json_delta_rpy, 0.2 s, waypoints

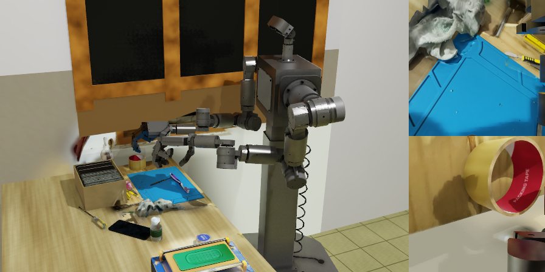R 580 -235 90, 27 4 -96, -88 40 -23, 52, tips -59 -61 140, -72 -120 139, -48 -139 137, -6 -90 64. L 472 59 143, -3 2 -100, 98 -18 -3, 44, tips -58 83 129, -63 132 123, -41 158 128, -11 105 33. Camera 530 1773 889, -10 -93 -34, -99 11 0

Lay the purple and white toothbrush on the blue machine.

{"right": {"position": {"x": -0.2, "y": 0.3, "z": -1.0}, "rotation": {"roll": -0.2, "pitch": 0.0, "yaw": 0.1}, "grip": 0.44, "thumb": {"thumb_x": 0.0, "thumb_y": -0.2, "thumb_z": -0.1}, "index": {"index_x": 0.2, "index_y": 0.3, "index_z": -0.2}, "middle": {"middle_x": 0.2, "middle_y": 0.4, "middle_z": -0.2}, "ring": {"ring_x": 0.0, "ring_y": -0.1, "ring_z": 0.4}}, "left": {"position": {"x": -2.0, "y": -14.1, "z": -4.7}, "rotation": {"roll": 0.3, "pitch": 0.4, "yaw": -1.2}, "grip": 0.36, "thumb": {"thumb_x": 0.0, "thumb_y": 0.1, "thumb_z": -0.1}, "index": {"index_x": 0.0, "index_y": -0.1, "index_z": 0.0}, "middle": {"middle_x": 0.1, "middle_y": -0.2, "middle_z": 0.0}, "ring": {"ring_x": -0.1, "ring_y": 0.0, "ring_z": -0.2}}}
